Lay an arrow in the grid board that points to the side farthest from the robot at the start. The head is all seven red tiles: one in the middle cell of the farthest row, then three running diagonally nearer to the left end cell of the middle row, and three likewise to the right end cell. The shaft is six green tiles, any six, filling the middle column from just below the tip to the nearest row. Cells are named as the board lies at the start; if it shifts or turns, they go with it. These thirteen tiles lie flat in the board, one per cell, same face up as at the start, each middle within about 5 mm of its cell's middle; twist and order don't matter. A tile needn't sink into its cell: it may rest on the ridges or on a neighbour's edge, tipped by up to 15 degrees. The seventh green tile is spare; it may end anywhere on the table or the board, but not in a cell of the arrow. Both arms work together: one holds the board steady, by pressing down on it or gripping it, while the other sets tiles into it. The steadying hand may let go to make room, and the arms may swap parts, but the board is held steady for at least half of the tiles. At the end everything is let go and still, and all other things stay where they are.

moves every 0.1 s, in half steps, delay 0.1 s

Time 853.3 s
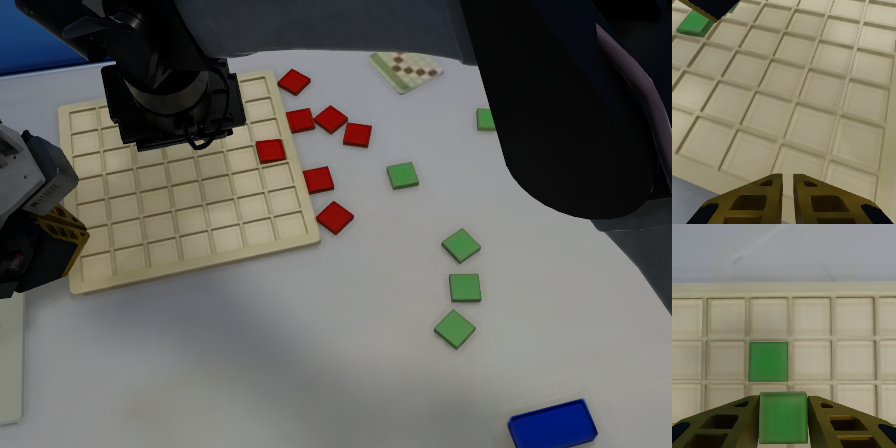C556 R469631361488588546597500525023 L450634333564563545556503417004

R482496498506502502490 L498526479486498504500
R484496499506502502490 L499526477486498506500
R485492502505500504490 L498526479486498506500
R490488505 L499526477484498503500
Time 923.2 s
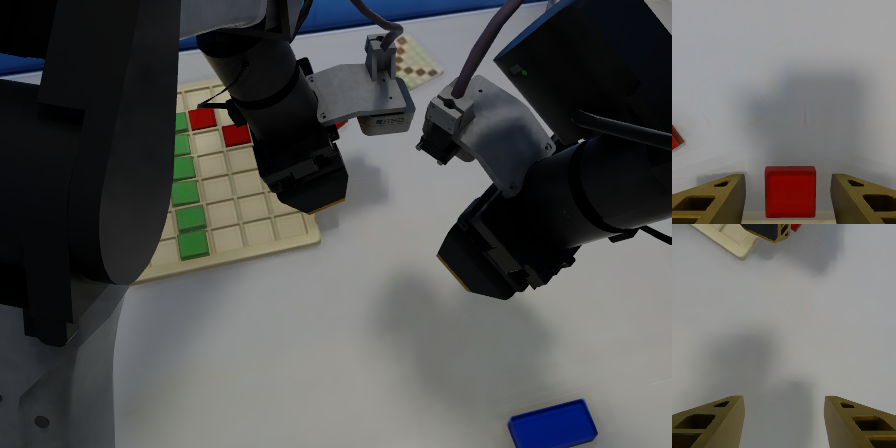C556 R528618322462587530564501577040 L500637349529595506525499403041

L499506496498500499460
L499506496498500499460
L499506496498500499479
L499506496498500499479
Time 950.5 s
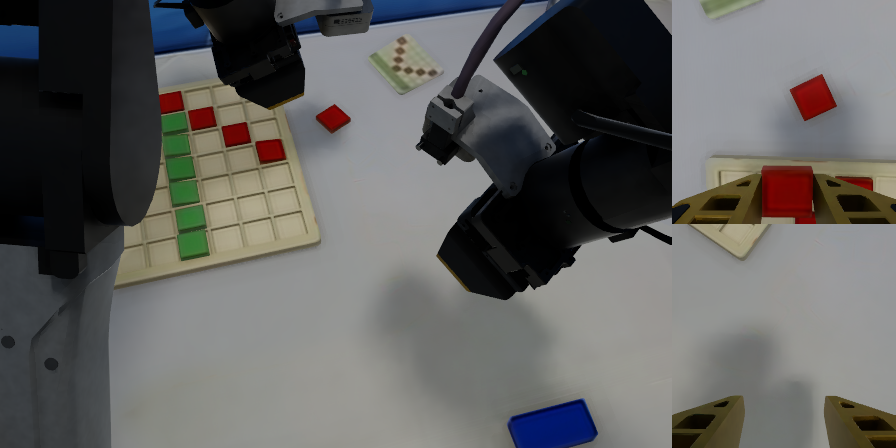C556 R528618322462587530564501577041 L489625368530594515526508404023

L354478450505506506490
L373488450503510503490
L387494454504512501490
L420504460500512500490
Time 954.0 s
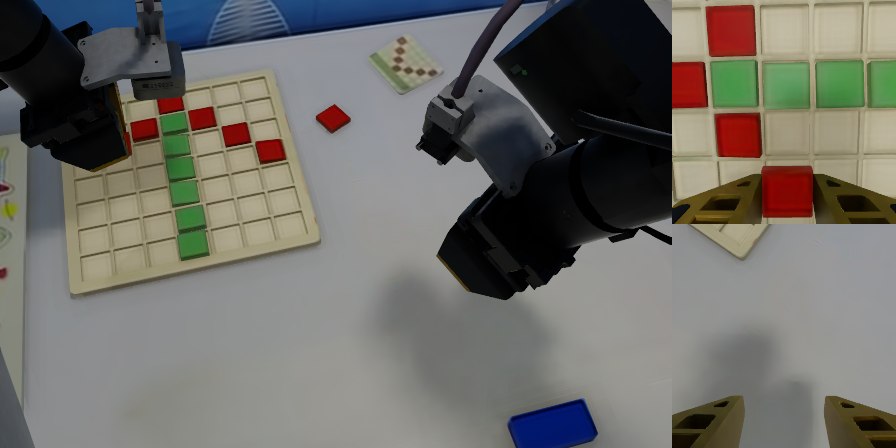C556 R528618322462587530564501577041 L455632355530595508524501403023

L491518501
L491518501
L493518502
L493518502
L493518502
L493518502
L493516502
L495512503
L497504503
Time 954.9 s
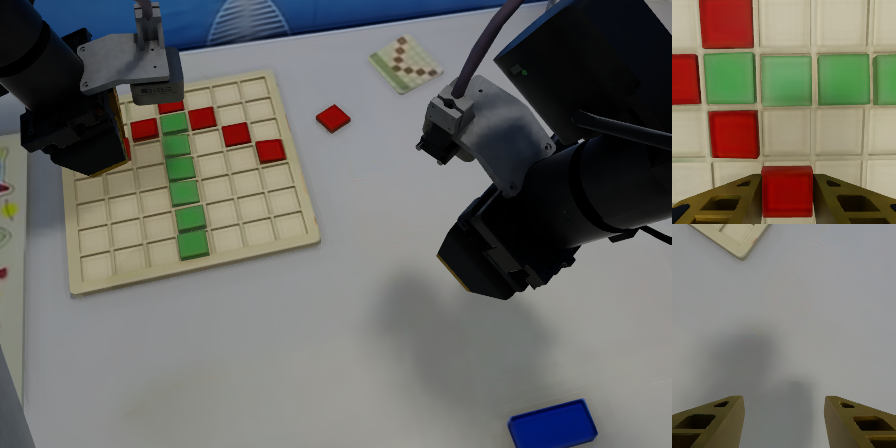C556 R528618322462587530564501577041 L455633355530595507524499403023

L497500503
hold
hold
hold
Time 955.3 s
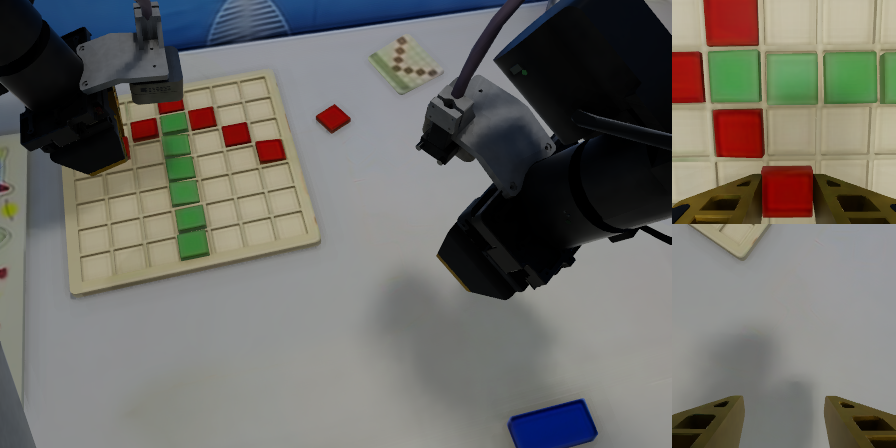C556 R528618322462587530564501577041 L454634355530595507525499403023

hold
L499500497
L500500494
L499498496
L500498494
L502500494
L502500494
L502500494
L502500494
L502500494
L502500494
L502500494
L502500494
L501498496
L501496498
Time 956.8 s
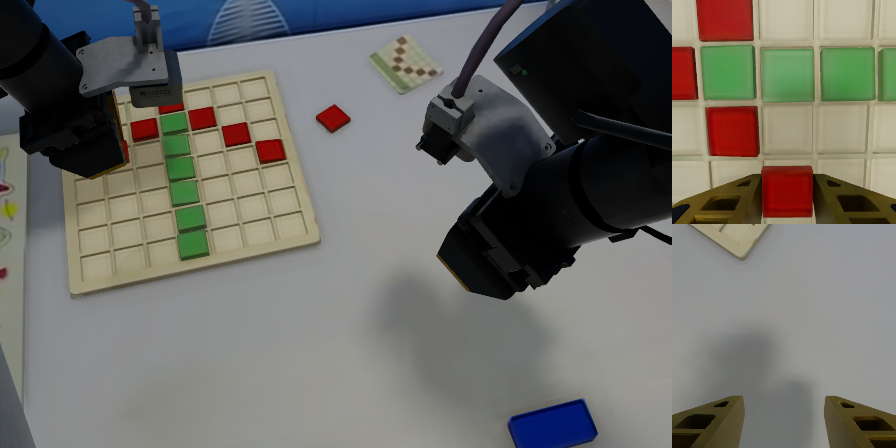C556 R528618322462587530564501577041 L454634354530595506525498403023

L500496500
L500496500
L500494500
L499494502
L499494502
L499494502
L499494502
L499494502
L499494502
L499494502
L499496502
hold
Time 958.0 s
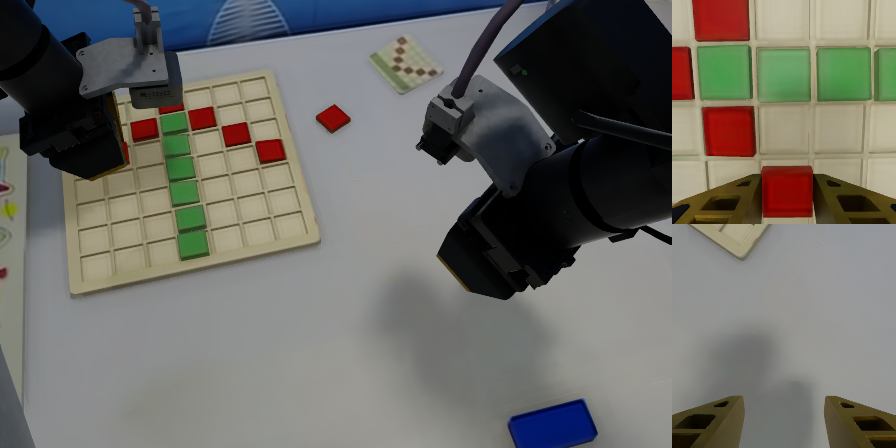C556 R528618322462587530564501577041 L454634354530595506525498403023

hold
hold
L500500500500498500514
L500500500500498500511
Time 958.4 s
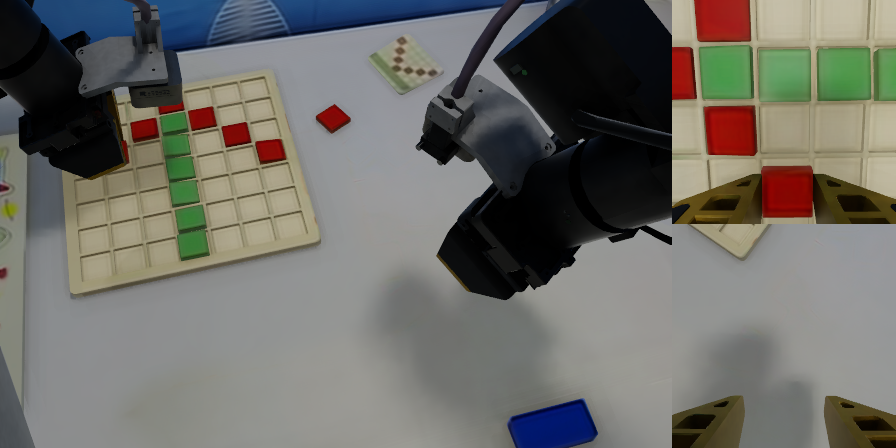C556 R528618322462587530564501577041 L454634354530595506525498403025

L500500500498500499506
hold
hold
hold
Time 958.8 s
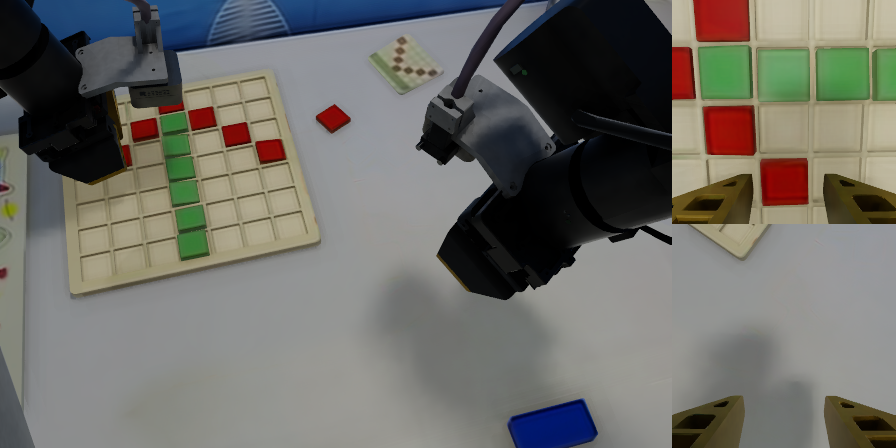C556 R528618322462587530564501577041 L454634354530595506525498403034

L497464510510500501500
L495428515522500505500
L521418527525492501511
L551426533524484497511
L604466535516468484505
L659498533507458471500
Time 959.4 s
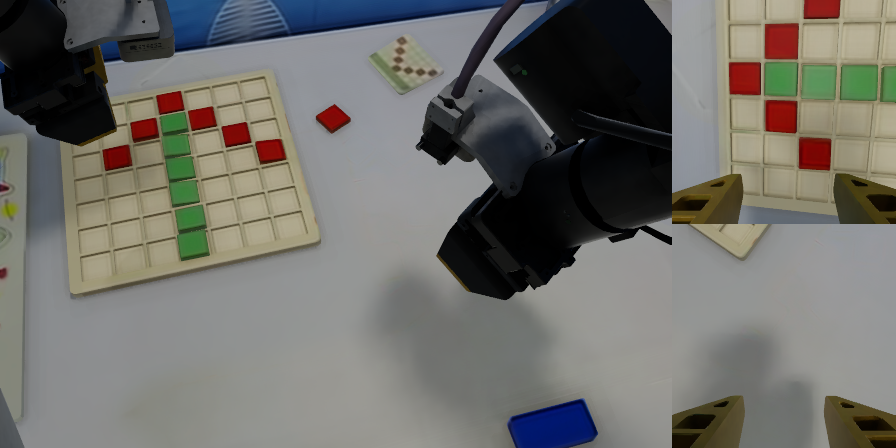C556 R528618322462587530564501577041 L455621359526594522530514406044

L690510530500448460500
L693504527499442456500
L672528520492438458500
L656556511482438463500
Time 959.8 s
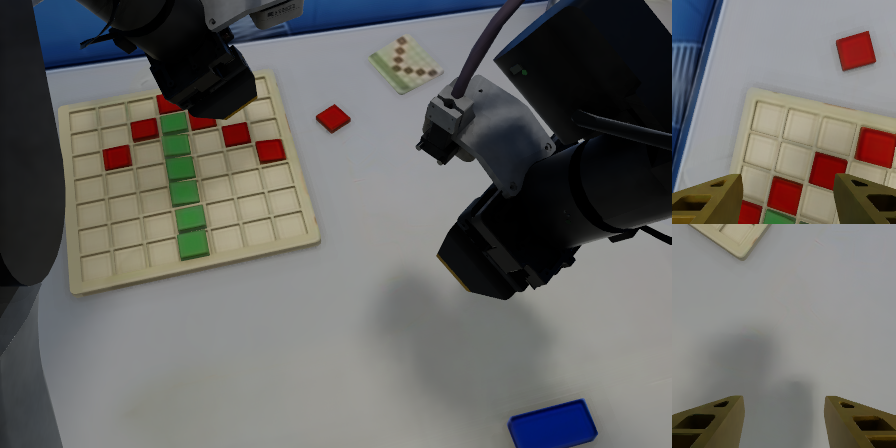C556 R528618322462587530564501577041 L484622368533587537550518415044

L611570499475448471500
L575580496474458483500
L531588487473470494500
L508584482475480500500
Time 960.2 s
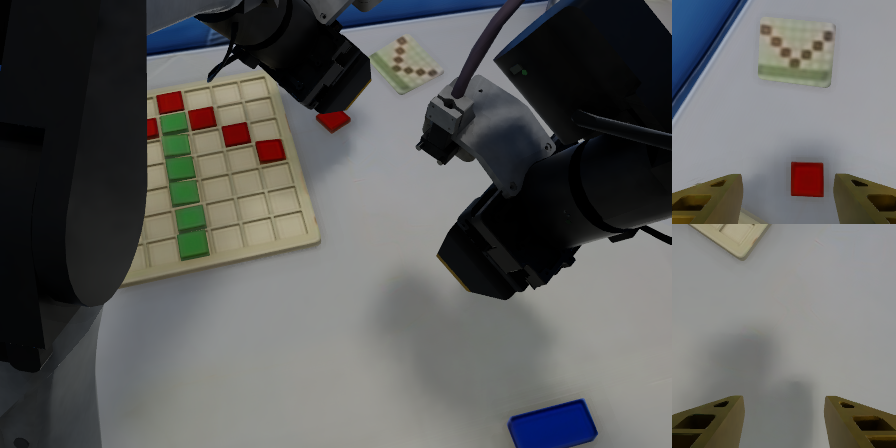C556 R528618322462587530564501577041 L503625371537583542568506427044

L502572482480488502500
L503566482484494503500
L505568483484498503500
L505570483484500503500
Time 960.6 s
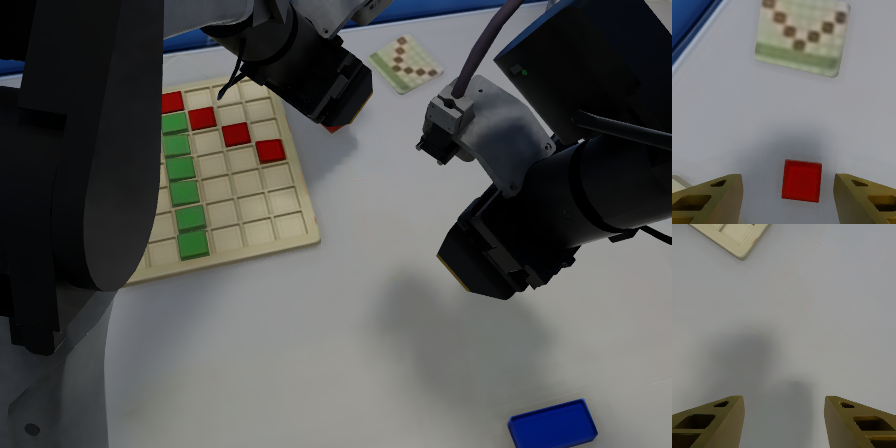C556 R528618322462587530564501577041 L502629370535585540573502431044

L507562483486500504500
L507552485489500503500
L506546487491500503500
L506544487491500503500
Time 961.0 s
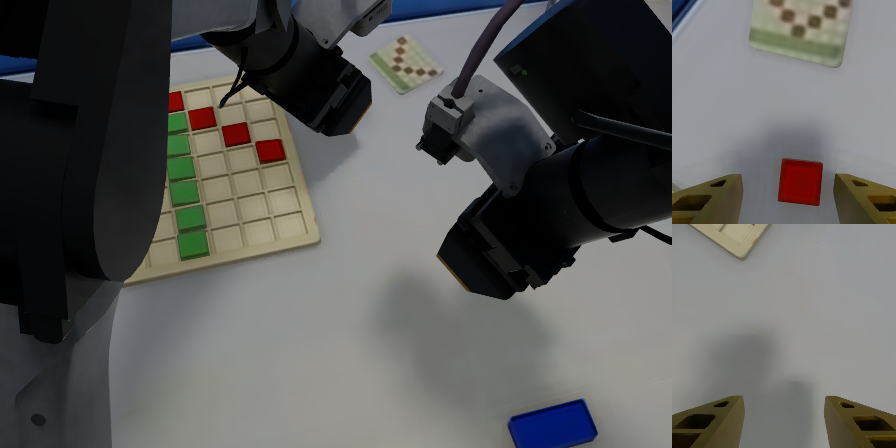C556 R528618322462587530564501577041 L502632369535586538573501432044

L506544487491500503500
L506544487491500503500
L506540487491500503500
L505526491
L503510497
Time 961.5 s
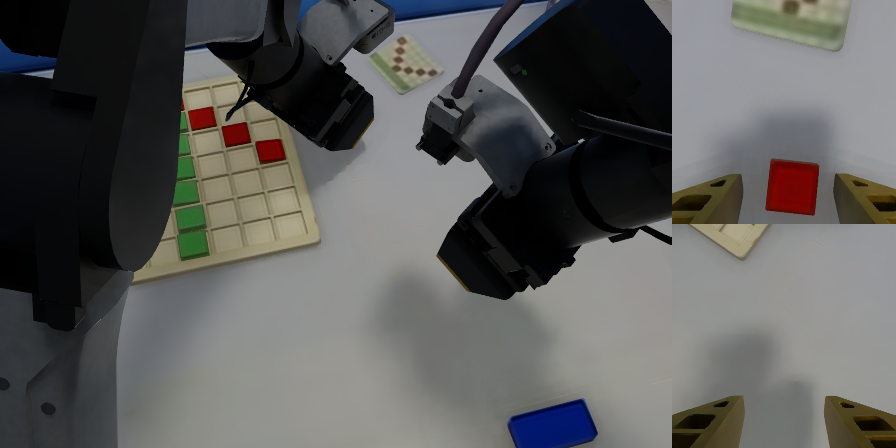C556 R528618322462587530564501577041 L503636368534588535573499432044

L501504498
L501504498
L501504498500500500460
L501504498500500500460
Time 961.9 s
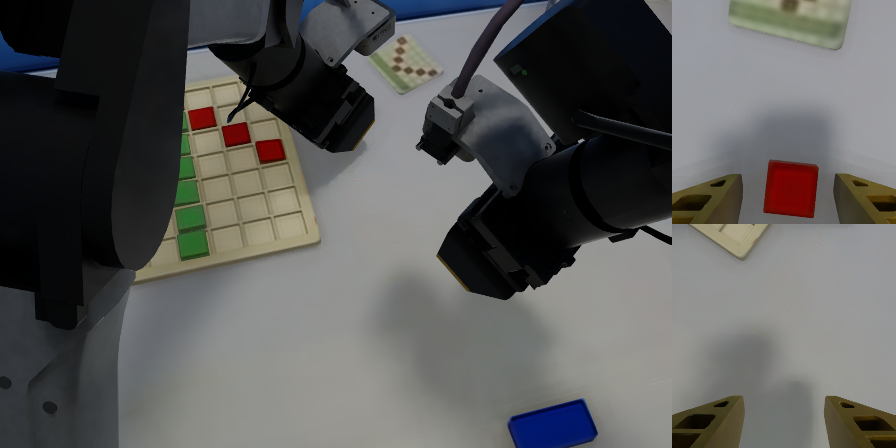C556 R528618322462587530564501577041 L503636368533588535573499432033

L501506496498500499479
L501504496498500499478
L501504496498500499478
L503450509511500497490
L505396523525500495490
L484378518530488493490
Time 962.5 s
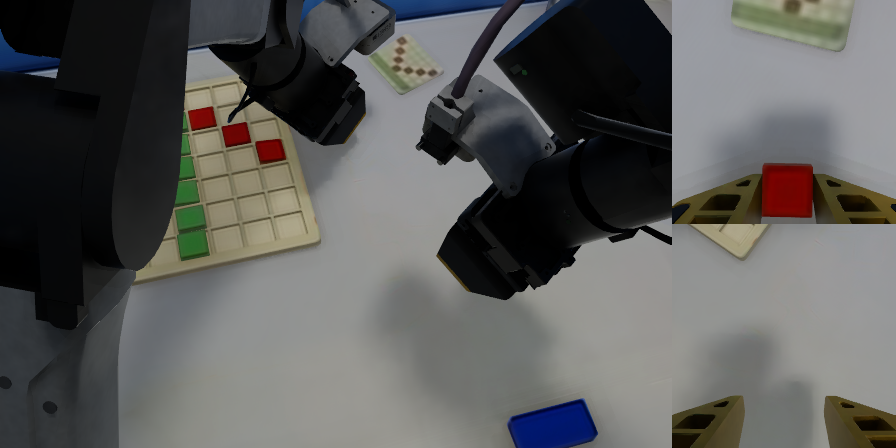C556 R528618322462587530564501577041 L503636368533588535573499432023

L460362513534476492490
L411384497530452493490
L372418481519430491490
L338448468511414491490
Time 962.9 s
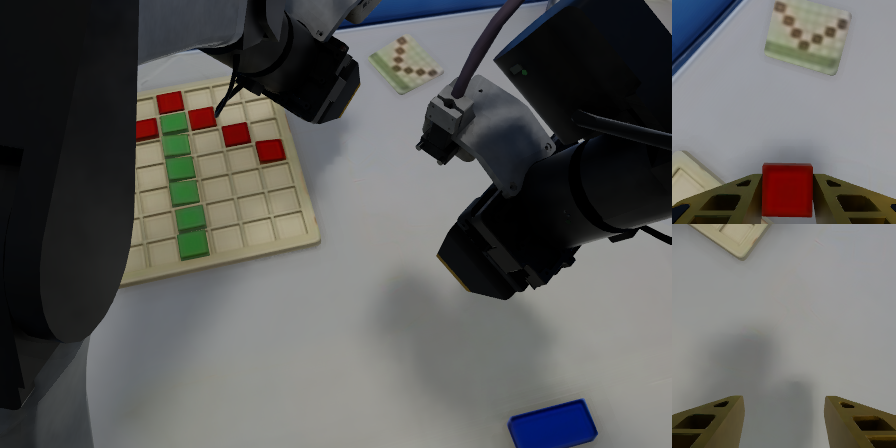C556 R528618322462587530564501577041 L498625366532582548581503441023

L333458464509408492490
L335456463511408493490
L335452465513408492490
L343452466513412493490
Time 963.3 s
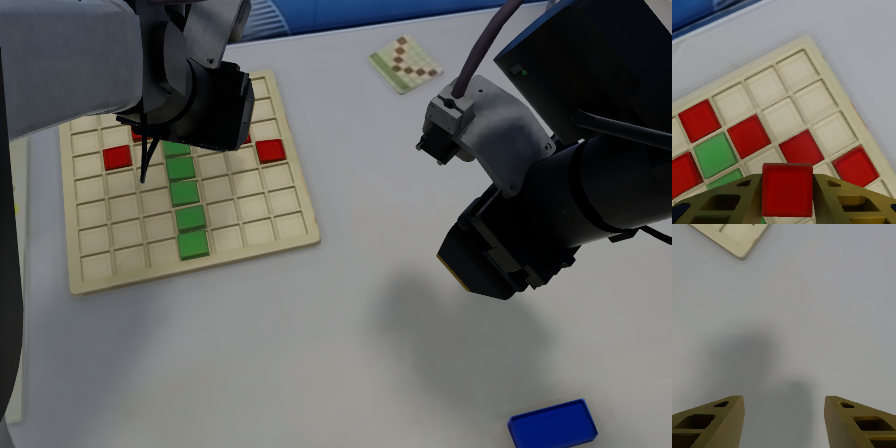C556 R528618322462587530564501577041 L474625358510582556598500482023

L354454465512418495490
L388478471507436498490
L413502477500450500490
L448520479494470500490
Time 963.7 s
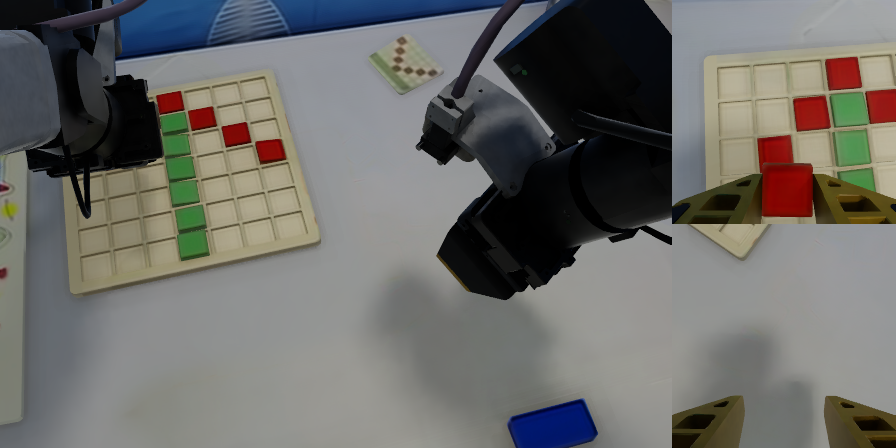C556 R528618322462587530564501577041 L454626351490583555598498520023

L468530482492482500490
L479522487494490500490
L481504494499492502490
L480486504503492503490
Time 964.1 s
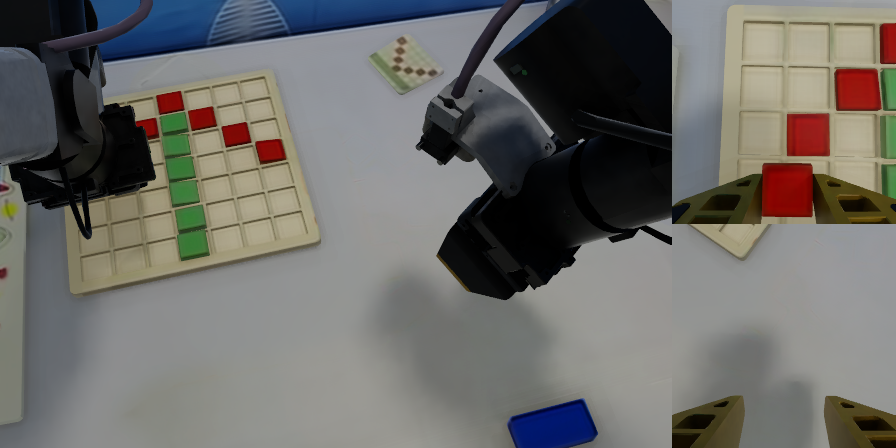C556 R528618322462587530564501577041 L452632348488587549596498528023

L480482504505494504490
L479482506505494504490
L479482506505494504490
L484482505505496504490
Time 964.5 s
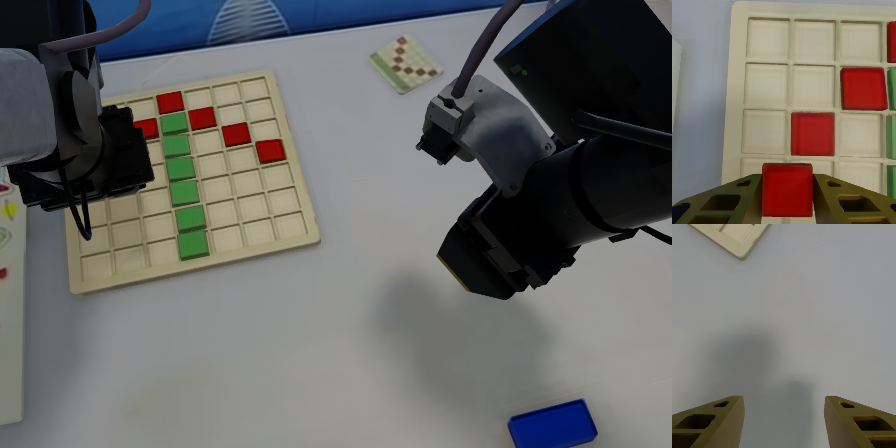C556 R528618322462587530564501577041 L451632348487587548596498529023

L489482507
L493482508
L496484507
L498484508
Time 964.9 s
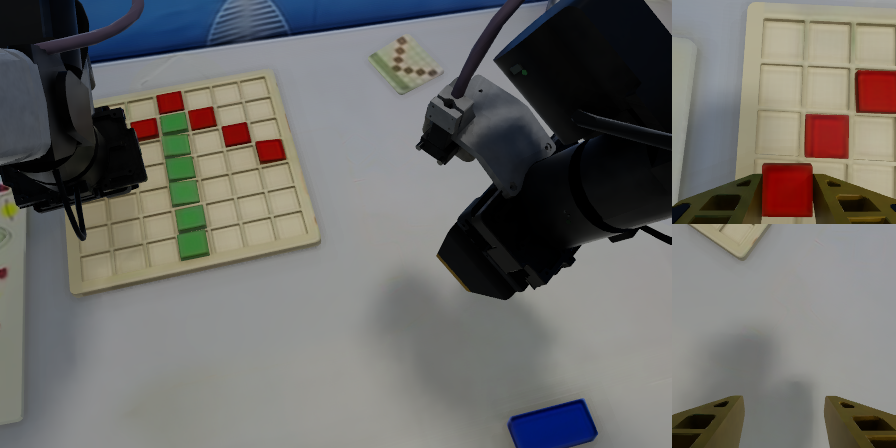C556 R528618322462587530564501577041 L450632347485587548595499531023

L500484508
L500484508
L500488506
L500492506
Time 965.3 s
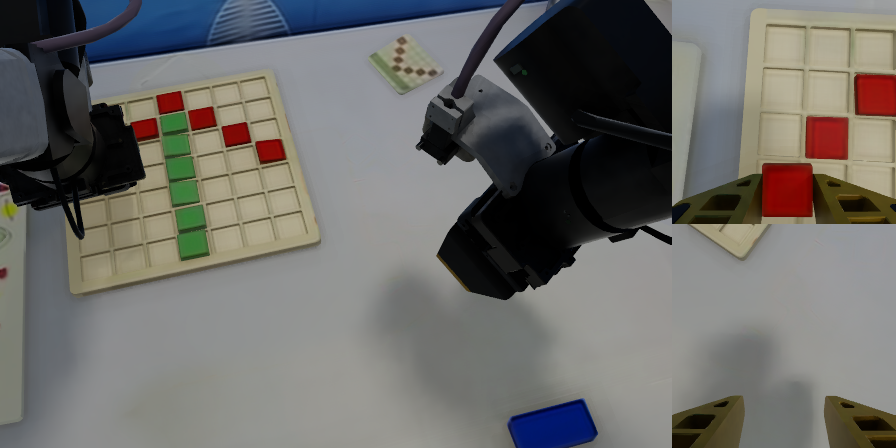C556 R528618322462587530564501577041 L449631348485586549595499531023

L500494506
L500496506
L500496506
L501496504
hold
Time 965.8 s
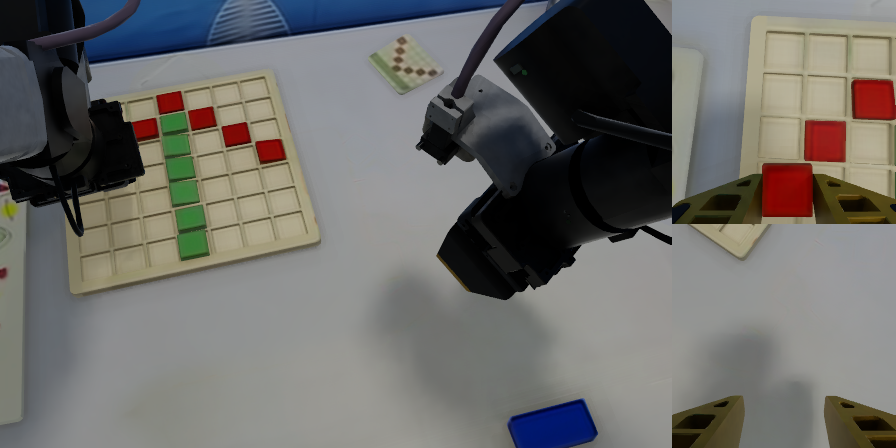C556 R528618322462587530564501577041 L449630348485586549595499531023

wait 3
L495512494496508501504
L490524491492514500500
L491526489490512499500
L499530489490510497500
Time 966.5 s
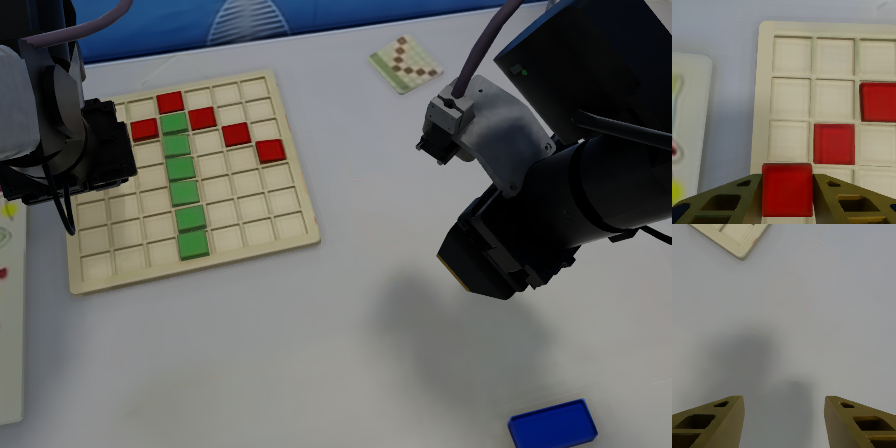C556 R528618322462587530564501577041 L447630348484585549596501530023

L509530492491508495500
L511530493491506495500
L509530492491506495500
L509530492491504495500
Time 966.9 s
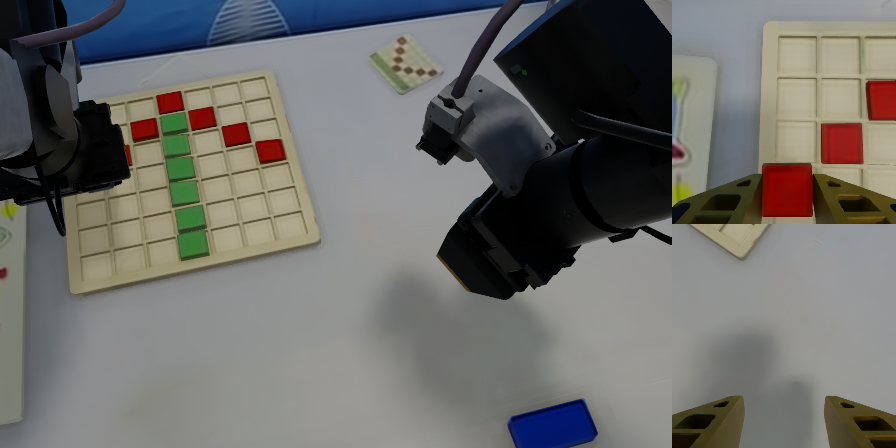C556 R528618322462587530564501577041 L447630348484586549596502528023

L509528492492504493500
L509528492492504493500
L507522492493504496500
L504514495495502496500
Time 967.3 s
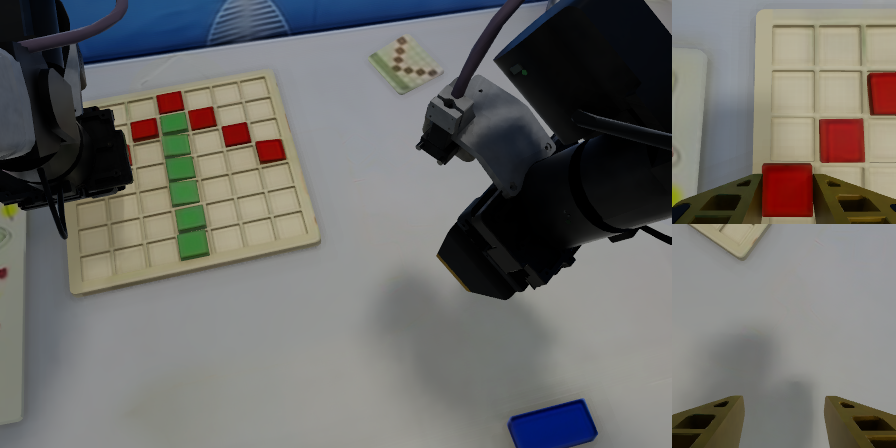C556 R528618322462587530564501577041 L447632348486587548596501526023

L502508494
L501504496
hold
hold
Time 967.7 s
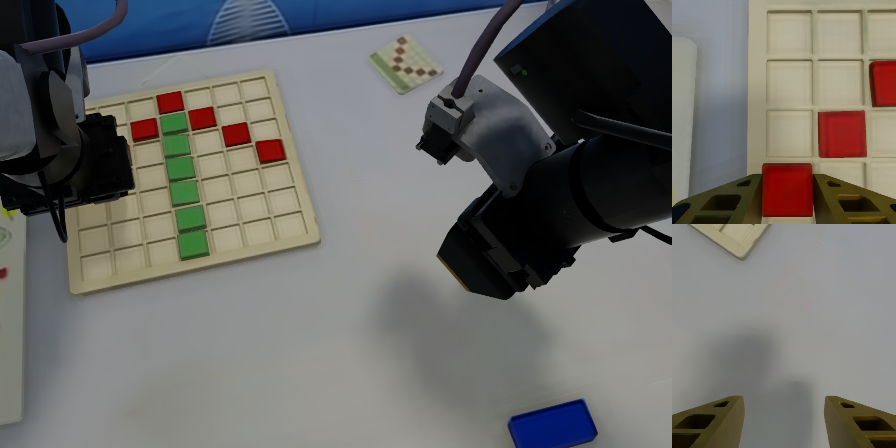C556 R528618322462587530564501577041 L448634347488588546597500526023

L500500500500500500514
L500500500500500500511
L500500500500500500506
hold
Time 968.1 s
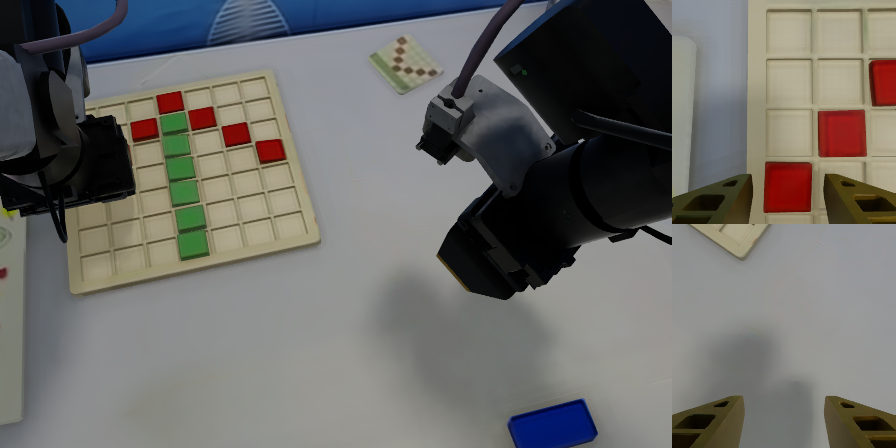C556 R528618322462587530564501577041 L448634347488588546597500526034

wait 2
L498464508511500504500
L497428516522500505500
L506422495520500504527
L513426473514500502527
L532422432508498502512
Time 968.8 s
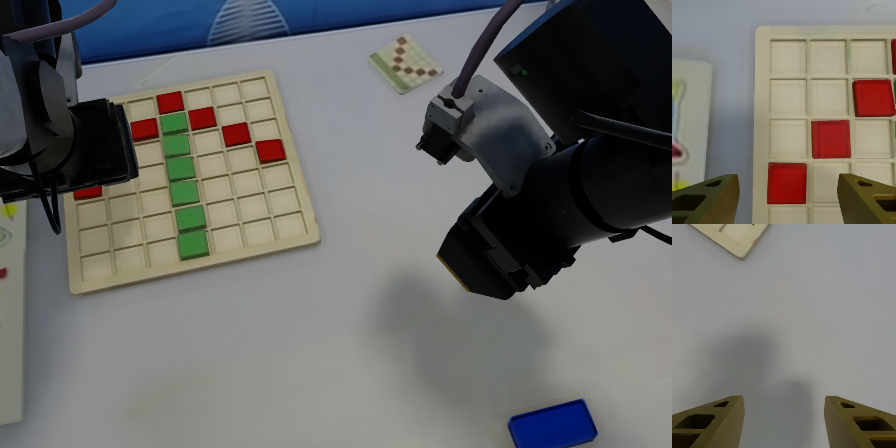C556 R528618322462587530564501577041 L448626348487585552597500526054

L544420399
L550408394508498502500
L544400407513496504500
L529440427507492504500
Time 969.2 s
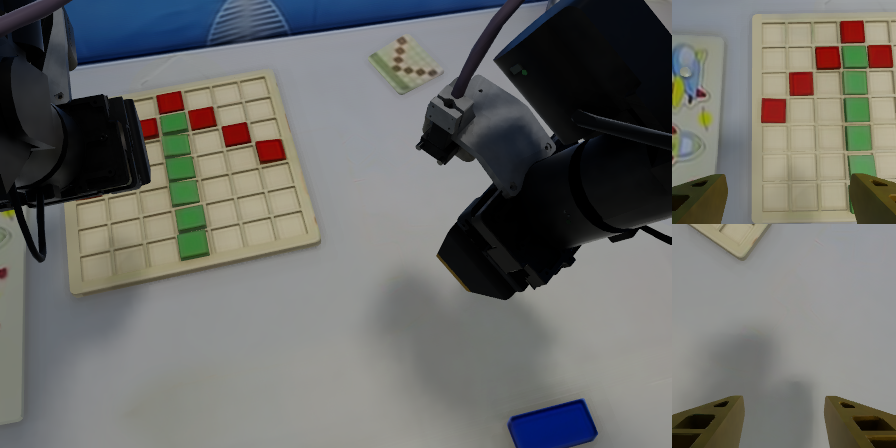C556 R528618322462587530564501577041 L455610334488583554597498524060

L517480447497492503500
L506508468493492502500
L500512481495492503500
L497506489499494504500
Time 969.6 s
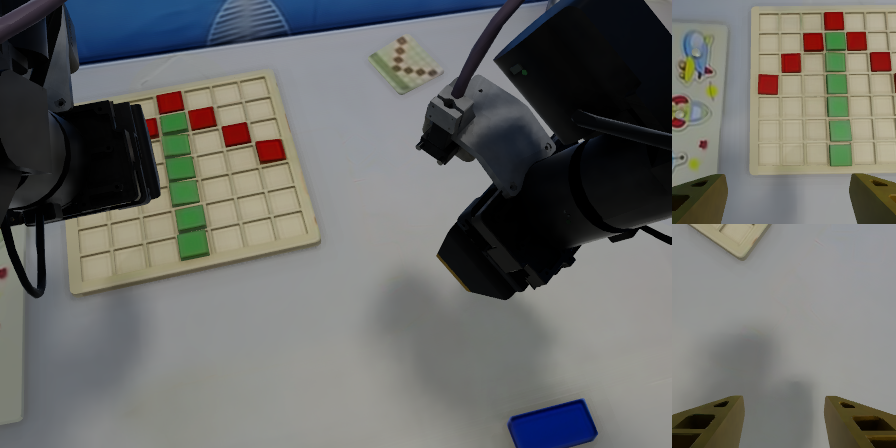C556 R528618322462587530564501577041 L458604326488583554597499524060

L497506489499494504500
L499506489
L499506489
L499506489
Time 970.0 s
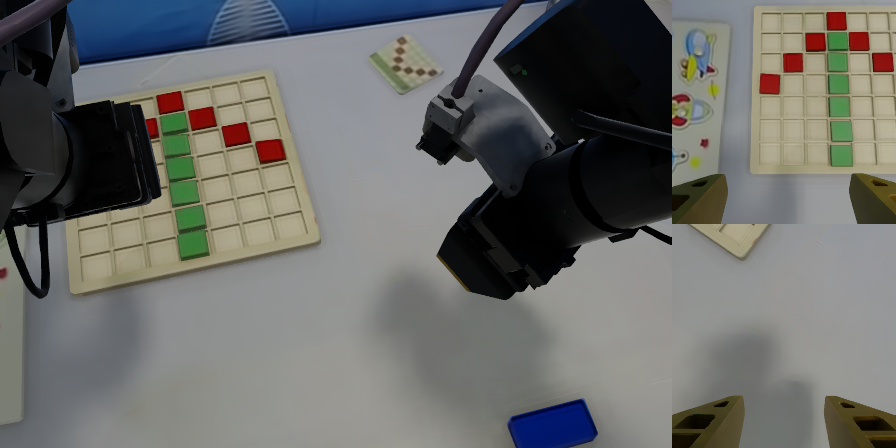C556 R528618322462587530564501577041 L458604326486583554597499526060

L497508491
L498508493
L499506496
hold
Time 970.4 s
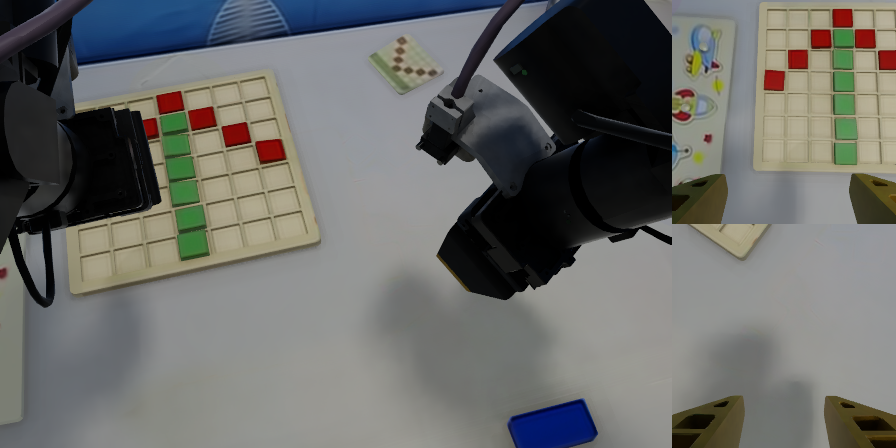C556 R528618322462587530564501577041 L458605325485583553596500527060

hold
hold
hold
hold
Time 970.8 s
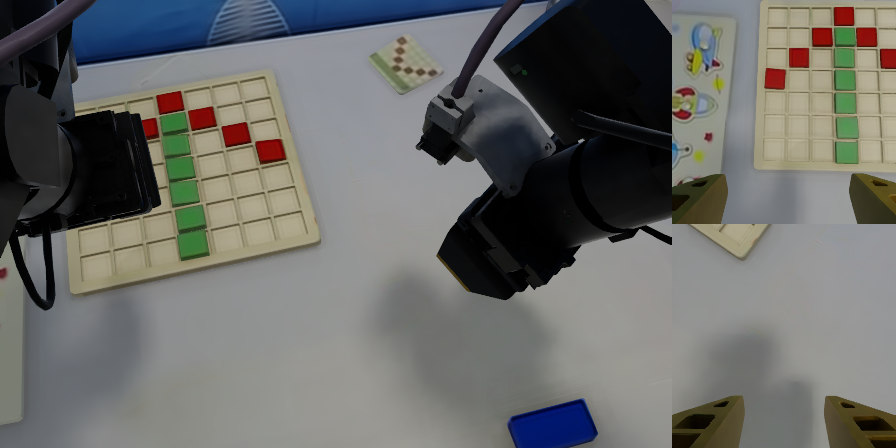C556 R528618322462587530564501577041 L458605325484583553596501527060

hold
hold
hold
hold
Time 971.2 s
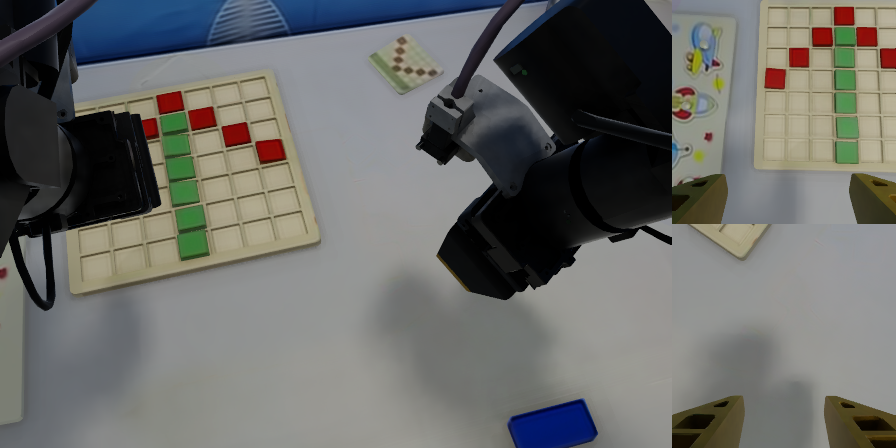C556 R528618322462587530564501577041 L458605325484583553596501527060

hold
hold
hold
hold
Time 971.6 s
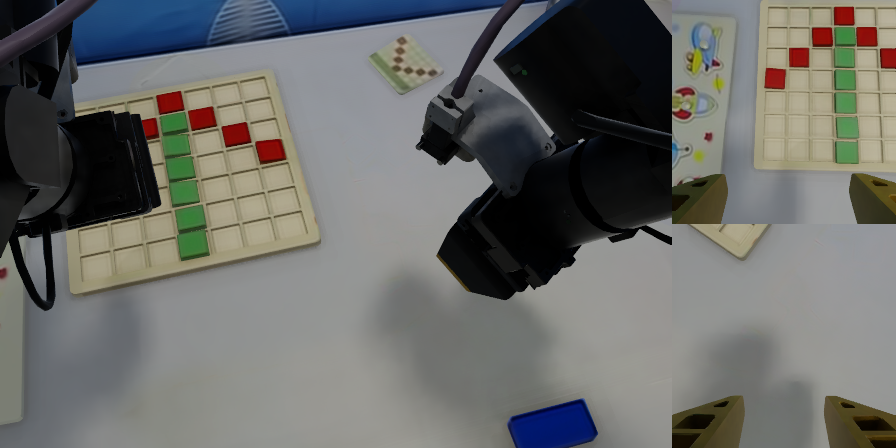C556 R528618322462587530564501577041 L458605325484583553596501527060

done
